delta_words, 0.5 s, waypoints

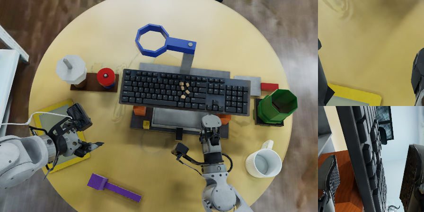R 156 805 222, -11 -4 99, 16 -99 -2, 55. L -203 767 165, 57 71 42, 59 0 -81, 70. Camera 918, 0 95 31, 100 0 0

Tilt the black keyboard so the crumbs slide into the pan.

R left 30 down 14 away 33 tipaway 4 cw 1 tipright 10 open 1 L right 0 open 1
